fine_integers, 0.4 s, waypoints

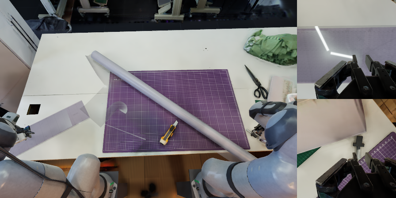R 282 -627 59, 1 -1 -100, -70 71 -1, 26. L 285 773 24, 0 0 -100, -49 87 0, 27. Camera 8 32 1056, 45 -1 -89, -3 -100 0
28180,-62673,5943,-11902,29025,-135,2619,28467,77323,2427,7989,-30347,50,2692

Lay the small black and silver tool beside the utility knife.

28305,-62314,2390,-12039,29065,-55,2682,28694,77260,7905,7989,-30345,51,2654
